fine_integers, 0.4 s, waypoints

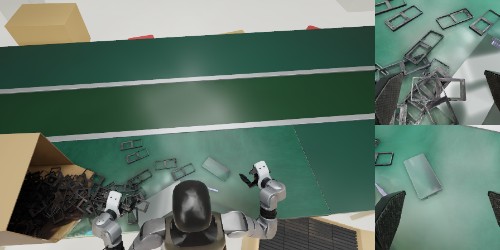R 232 -275 182, 74 35 -57, 38 -92 -7, 82. L 161 275 174, 73 -33 -60, -38 -92 4, 82. Camera -130 23 1117, 57 -3 -82, -8 -100 -1
23244,-27495,18250,-25533,-4559,-13051,8220,16146,27530,17411,25897,-4912,12846,8220

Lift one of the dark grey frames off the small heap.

23244,-27495,18250,-25533,-4559,-13051,8220,15113,27648,14932,26369,-4166,12573,6262
